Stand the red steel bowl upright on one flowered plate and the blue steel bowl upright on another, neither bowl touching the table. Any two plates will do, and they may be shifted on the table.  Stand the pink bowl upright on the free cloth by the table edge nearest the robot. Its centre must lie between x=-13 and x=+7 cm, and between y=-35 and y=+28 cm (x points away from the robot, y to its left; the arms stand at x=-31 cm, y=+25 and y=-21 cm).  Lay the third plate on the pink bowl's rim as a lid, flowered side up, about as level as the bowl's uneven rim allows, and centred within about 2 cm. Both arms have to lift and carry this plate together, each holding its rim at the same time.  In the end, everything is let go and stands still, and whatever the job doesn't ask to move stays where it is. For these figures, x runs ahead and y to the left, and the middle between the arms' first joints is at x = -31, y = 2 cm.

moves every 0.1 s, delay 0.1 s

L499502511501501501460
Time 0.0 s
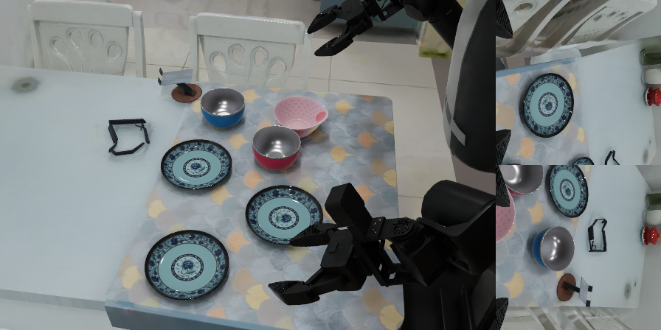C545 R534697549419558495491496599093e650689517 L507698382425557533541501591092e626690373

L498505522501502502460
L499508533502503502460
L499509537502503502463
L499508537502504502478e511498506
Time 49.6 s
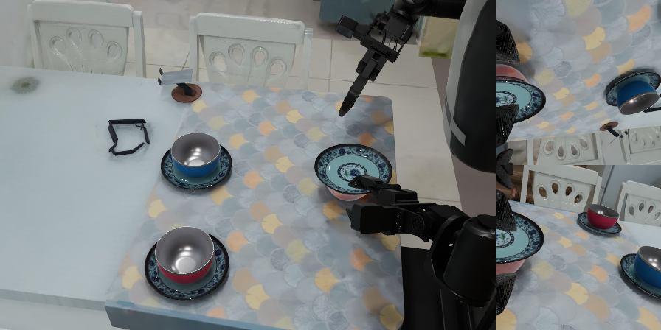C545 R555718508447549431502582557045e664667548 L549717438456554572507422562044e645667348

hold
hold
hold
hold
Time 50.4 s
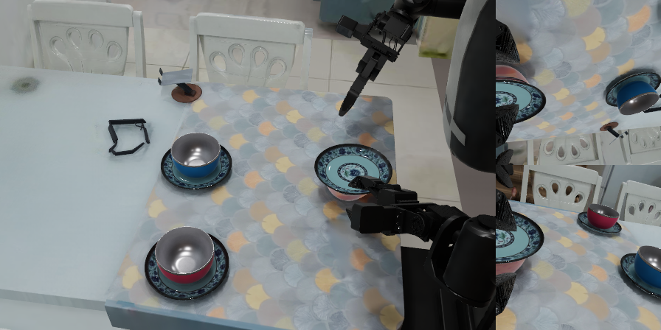C545 R555718508447550431502582557045e664667548 L549717438456554572507422562044e645667348

hold
hold
hold
hold
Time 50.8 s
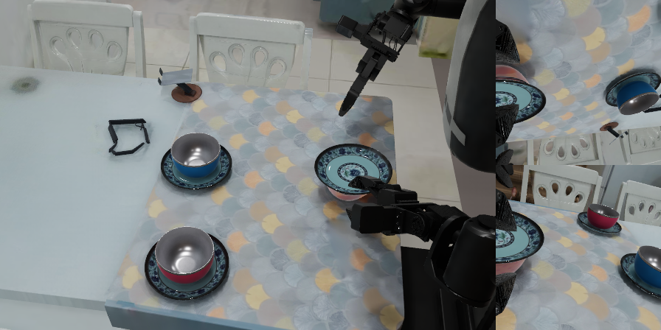C545 R555718508447550431502582557045e664667548 L549717438456554572507422562044e645667348

done
